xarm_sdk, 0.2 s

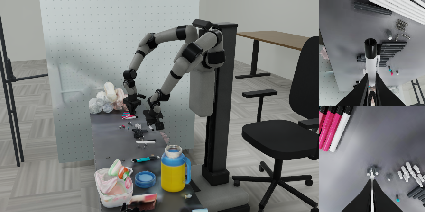R 375 -175 71, 4 -7 -100, -54 84 -8, 2. L 337 59 86, 14 -49 -86, 98 16 7, 9. Camera 856 1708 826, -31 -89 -34, -94 33 0
right.set_servo_cartesian([375.0, -174.6, 71.4, -175.4, -0.2, -147.5])
right.set_gripper_position(20)
left.set_servo_cartesian([336.9, 59.2, 85.5, 175.4, 30.5, 97.1])
left.set_gripper_position(82)

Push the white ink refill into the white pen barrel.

right.set_servo_cartesian([374.1, -158.5, 90.3, -173.3, -0.6, -138.0])
right.set_gripper_position(3)
left.set_servo_cartesian([336.8, 59.3, 85.4, 175.5, 30.5, 97.1])
left.set_gripper_position(26)
